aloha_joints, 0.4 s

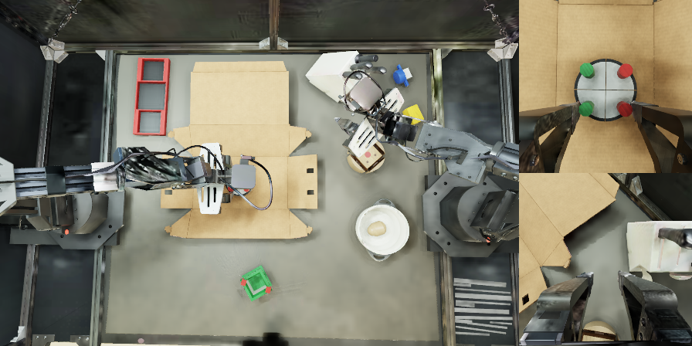R joints -32 -13 48 -29 15 32, 216 -158 116, 43 50 -75, 78 -62 3, 28. L joints 11 2 38 -6 30 17, 67 101 55, 0 -37 -93, -100 -2 1, 50. Camera 4 4 860, 10 3 -99, 2 -100 -3
[0.185, 0.030, 0.664, -0.110, 0.531, 0.302, 0.77, -0.556, -0.220, 0.842, -0.513, 0.260, 0.558, 0.43]

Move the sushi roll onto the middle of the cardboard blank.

[0.185, 0.042, 0.666, -0.113, 0.516, 0.302, 0.54, -0.556, -0.220, 0.842, -0.513, 0.260, 0.558, 0.43]
